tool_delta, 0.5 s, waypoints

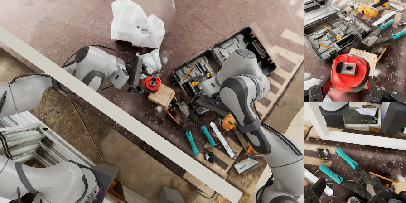R 219 1080 118, -26 82 -51, -90 -1 44, 88. L -18 1110 273, 67 73 -13, -20 1 -98, 69. Camera 1257, 0 99 17, 100 0 0

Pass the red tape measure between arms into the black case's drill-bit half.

R493565463479499531501 L498496501500501500460
